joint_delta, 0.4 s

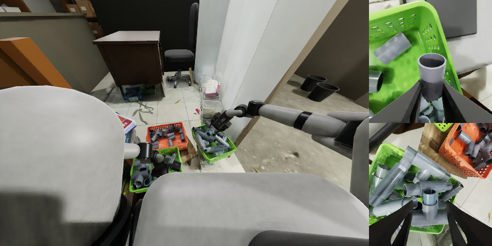R joints -43 53 -53 -95 -18 -25 -59, 485 -127 210, -1 42 -91, 67 68 31, 51. L joints -43 62 -89 -113 0 28 -45, 243 161 77, -31 -21 -93, -95 16 28, 29. Torso joints 200. Base. Camera 64 60 700, 69 -1 -72, 0 -100 1

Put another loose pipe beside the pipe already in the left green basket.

R500500500500500500500501 L516487505520494495506471 B500500500
